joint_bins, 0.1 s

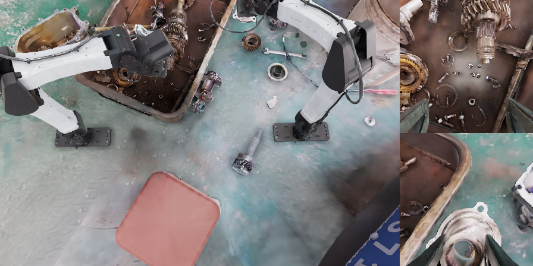R joints 32 97 80 -34 18 19, 412 -203 187, 68 6 -73, 10 -99 2, 35. L joints -67 91 79 -65 -24 -56, 193 123 172, 46 -5 -89, -13 -99 -2, 74. Camera -240 -30 894, 27 0 -96, -2 -100 -1

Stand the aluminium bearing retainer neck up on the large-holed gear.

125 119 116 131 125 126 62 128 128 128 128 128 128 192
